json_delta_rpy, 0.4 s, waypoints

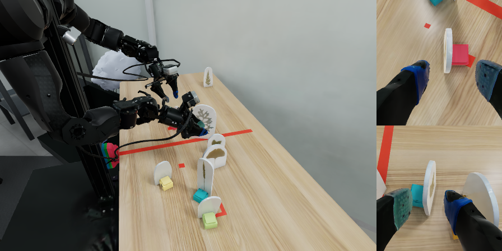R 386 -95 119, 87 -9 -49, -7 -100 6, 27. L 325 132 121, 32 -56 -76, -87 -49 0, 40. Camera 196 -592 526, 21 78 -59, 96 -27 0

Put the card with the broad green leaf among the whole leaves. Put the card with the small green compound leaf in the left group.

{"right": {"position": {"x": 7.9, "y": 2.4, "z": -6.1}, "rotation": {"roll": 0.0, "pitch": 0.1, "yaw": 0.3}}, "left": {"position": {"x": 0.1, "y": 0.2, "z": 0.0}, "rotation": {"roll": 0.0, "pitch": -0.1, "yaw": 0.0}, "grip": 0.42}}
